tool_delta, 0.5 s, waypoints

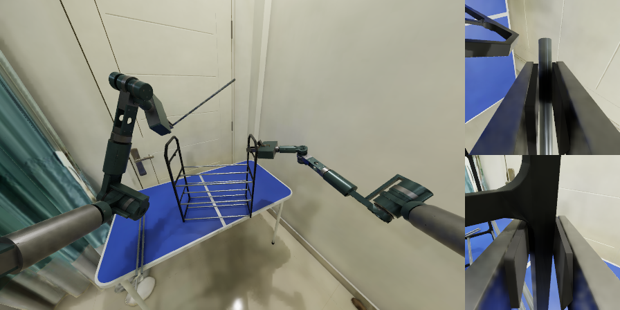R 100 340 706, -89 20 42, 43 0 90, 15. L -305 173 621, 0 64 77, -38 -71 59, 7. Base. Camera 730, 0 47 88, 100 0 0

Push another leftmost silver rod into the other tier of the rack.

R500500500500500500495 L459488488499499483493 B500500500
